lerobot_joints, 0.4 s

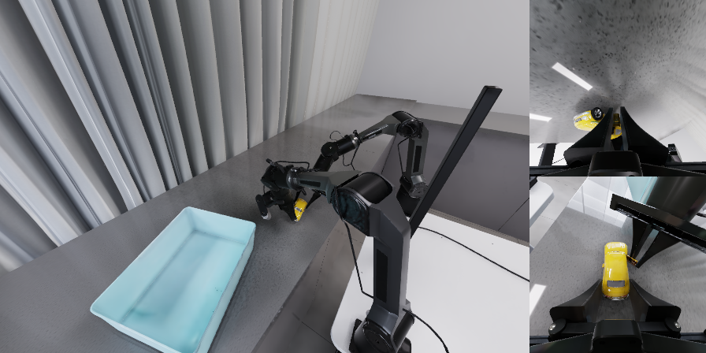R joints 30 111 -71 58 40 -115, 331 30 26, 12 68 -73, 95 14 29, 42. L joints -19 112 -81 -33 60 -55, 363 88 36, 2 -49 -87, 80 -51 31, 11. Camera 105 584 533, 49 -67 -55, -81 -59 0
{"right_j1.pos": 30.5, "right_j2.pos": 110.9, "right_j3.pos": -70.9, "right_j4.pos": 57.7, "right_j5.pos": 40.2, "right_j6.pos": -114.8, "right_grip.pos": 43, "left_j1.pos": -18.7, "left_j2.pos": 112.1, "left_j3.pos": -81.3, "left_j4.pos": -32.9, "left_j5.pos": 59.9, "left_j6.pos": -54.8, "left_grip.pos": 11}

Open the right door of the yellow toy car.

{"right_j1.pos": 30.5, "right_j2.pos": 110.8, "right_j3.pos": -70.9, "right_j4.pos": 57.7, "right_j5.pos": 40.3, "right_j6.pos": -114.8, "right_grip.pos": 38, "left_j1.pos": -17.6, "left_j2.pos": 110.7, "left_j3.pos": -80.7, "left_j4.pos": -32.5, "left_j5.pos": 59.7, "left_j6.pos": -53.6, "left_grip.pos": 22}
